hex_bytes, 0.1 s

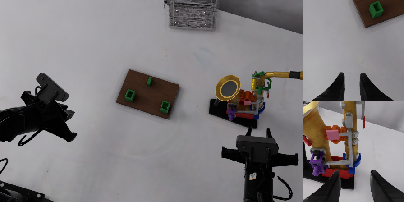R 260 751 194, 25 42 87, 96 -24 -16, 33. L -215 764 251, 35 85 40, 75 0 -66, 18. Camera 899, 0 94 34, 100 0 0

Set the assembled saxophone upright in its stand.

7FB8017FD800800800A96800800800800800800D2E
